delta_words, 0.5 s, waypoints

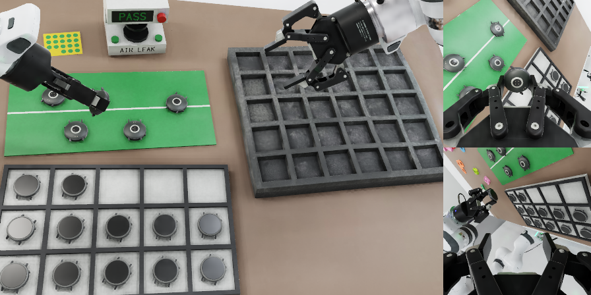R 182 593 524, -80 55 -22, 58 66 -47, 70. L -120 705 502, 72 70 7, 57 -53 -63, 46. Camera 858, 13 85 51, 99 -15 0

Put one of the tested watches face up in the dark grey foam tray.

R left 74 down 30 near 17 tipnear 12 cw 10 tipleft 29 open 1 L right 111 up 67 near 7 tipaway 5 tipright 34 close 40
